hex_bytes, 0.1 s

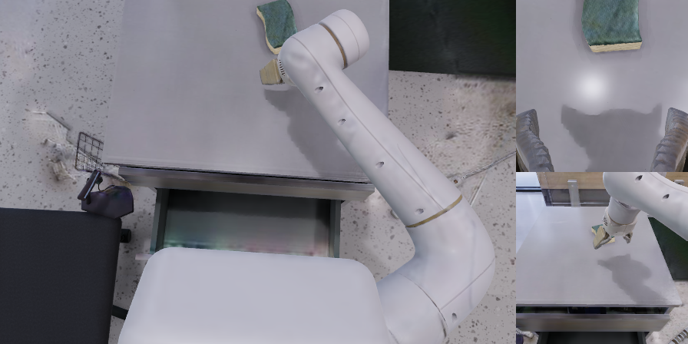R 71 846 396, -11 94 33, 97 3 23, 114. Camera 917, 0 98 21, 100 0 0

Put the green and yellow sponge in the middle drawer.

94682687D7E18067F95F0
